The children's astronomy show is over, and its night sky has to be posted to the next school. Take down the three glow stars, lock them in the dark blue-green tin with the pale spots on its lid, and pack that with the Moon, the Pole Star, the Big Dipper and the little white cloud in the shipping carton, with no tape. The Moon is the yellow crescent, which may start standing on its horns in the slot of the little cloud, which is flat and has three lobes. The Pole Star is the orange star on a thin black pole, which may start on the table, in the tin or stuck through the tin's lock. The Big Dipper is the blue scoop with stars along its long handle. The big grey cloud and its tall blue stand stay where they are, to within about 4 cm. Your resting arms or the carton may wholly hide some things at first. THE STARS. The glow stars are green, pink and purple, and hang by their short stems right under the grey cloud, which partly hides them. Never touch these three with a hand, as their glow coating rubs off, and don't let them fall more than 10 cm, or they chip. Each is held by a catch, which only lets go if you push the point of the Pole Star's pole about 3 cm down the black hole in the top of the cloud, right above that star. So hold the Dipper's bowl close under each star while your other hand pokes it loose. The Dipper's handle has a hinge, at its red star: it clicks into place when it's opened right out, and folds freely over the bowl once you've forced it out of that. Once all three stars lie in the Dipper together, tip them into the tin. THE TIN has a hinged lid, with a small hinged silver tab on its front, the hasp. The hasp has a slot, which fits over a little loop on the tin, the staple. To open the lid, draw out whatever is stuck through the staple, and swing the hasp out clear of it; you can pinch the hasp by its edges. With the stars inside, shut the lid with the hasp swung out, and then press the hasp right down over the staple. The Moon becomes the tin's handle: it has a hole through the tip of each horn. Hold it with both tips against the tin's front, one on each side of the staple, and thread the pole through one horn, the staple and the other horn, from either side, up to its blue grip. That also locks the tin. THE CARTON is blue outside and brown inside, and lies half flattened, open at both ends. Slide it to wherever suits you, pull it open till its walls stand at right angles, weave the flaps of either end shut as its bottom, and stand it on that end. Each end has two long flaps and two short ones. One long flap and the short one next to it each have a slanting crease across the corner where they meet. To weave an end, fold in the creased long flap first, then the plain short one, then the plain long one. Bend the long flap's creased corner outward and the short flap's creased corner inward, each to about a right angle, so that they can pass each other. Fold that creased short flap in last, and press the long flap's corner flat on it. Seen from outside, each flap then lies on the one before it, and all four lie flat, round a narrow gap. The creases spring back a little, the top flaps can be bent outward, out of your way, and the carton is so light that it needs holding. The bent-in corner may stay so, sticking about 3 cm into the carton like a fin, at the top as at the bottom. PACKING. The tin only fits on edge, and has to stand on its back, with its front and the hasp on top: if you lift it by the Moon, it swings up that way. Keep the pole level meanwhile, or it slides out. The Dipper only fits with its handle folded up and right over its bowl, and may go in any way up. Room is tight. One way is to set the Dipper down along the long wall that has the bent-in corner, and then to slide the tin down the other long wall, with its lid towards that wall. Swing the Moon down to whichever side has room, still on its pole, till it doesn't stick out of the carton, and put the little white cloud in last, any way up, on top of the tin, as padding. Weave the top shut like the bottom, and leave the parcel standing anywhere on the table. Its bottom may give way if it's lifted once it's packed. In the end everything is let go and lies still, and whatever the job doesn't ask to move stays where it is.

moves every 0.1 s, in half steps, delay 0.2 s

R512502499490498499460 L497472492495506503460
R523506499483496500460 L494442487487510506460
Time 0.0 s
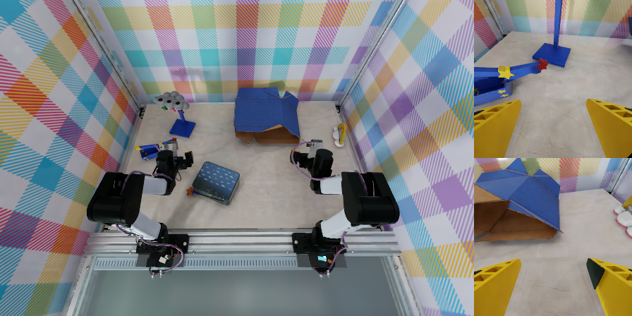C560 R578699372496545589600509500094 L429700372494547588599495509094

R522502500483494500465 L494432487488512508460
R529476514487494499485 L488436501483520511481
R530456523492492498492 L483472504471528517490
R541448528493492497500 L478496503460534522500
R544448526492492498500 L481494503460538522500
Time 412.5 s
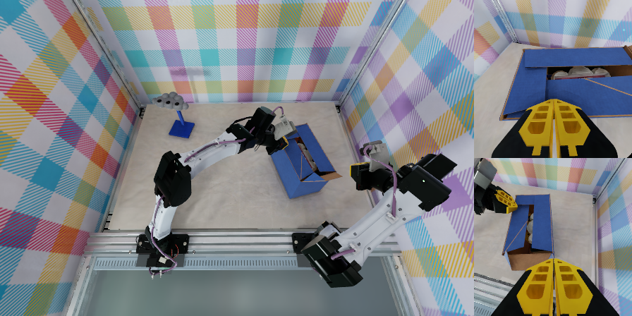C560 R593643321484566573598500521000 L549665360579557523527501404000

R513502494507514503500 L496508498
R511500495508514502500 L497508499
R513500494508514502500 L496508498
R514500496508514502500 L496508498
R509500499506508501500 L496508498
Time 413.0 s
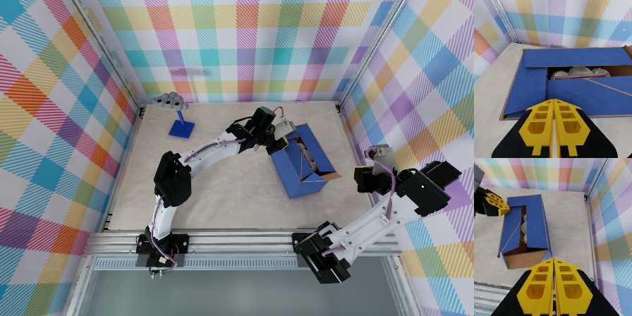C560 R596643319491565575599500512000 L549665360579557523527501404000

R504500502506502501500 L496508498
R502500506506500501500 L496510498
R502500506506500501500 L496508498
R502500506506498501500 L496508498
R502500506506498501500 L496508498
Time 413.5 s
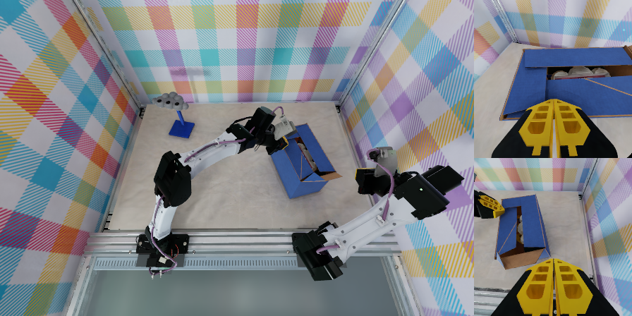C560 R597643318495565576600500506000 L549665360579557523527501404000

R501500504 L498508497
R501500504 L496508498
L497508499
L497508499
L496508498
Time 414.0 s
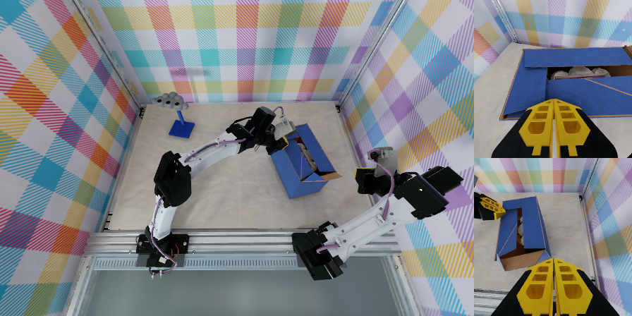C560 R597643319494563577600501507000 L549665360579557523527501404000

L496508498
L497508499
L497508499
R480502506487502509538 L496508498
R463506513475504520538 L496508498
R452508518463508527523 L497508499
R461504514454520528500 L496508498
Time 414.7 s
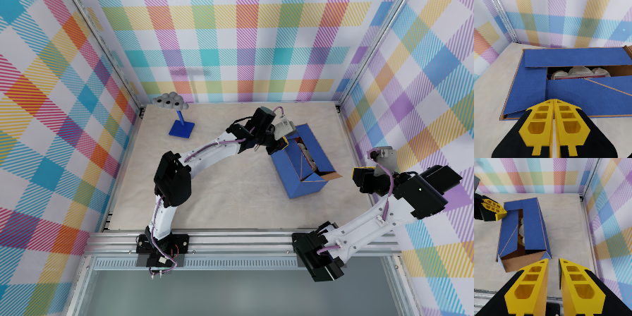C560 R595644320490564576599504509025 L549665360579557523527501404000

R471498515452526525500 L496508498
R475504517449528527500 L498508497
R473514513446530527500 L496508498
R468518507443530526500 L496508498
R468524502444526523500 L497508499
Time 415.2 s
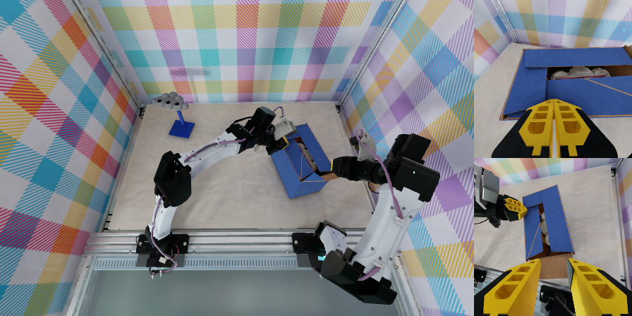C560 R580644326473578557596528508037 L549665360579557523527501404000

R471532503442524522500 L496508498
R473538499446522517500 L496508498
R476538497450518512500 L497508499
R484532494457514507500 L496508498
R494522492469512501500 L496508498
